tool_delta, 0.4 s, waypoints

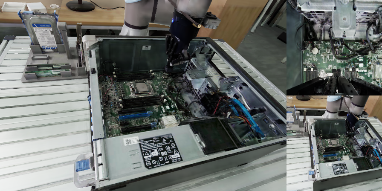R 131 283 393, 0 100 1, 25 0 -97, 1. Camera 410, 11 73 67, 99 -15 0

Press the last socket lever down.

R499511502500500500501
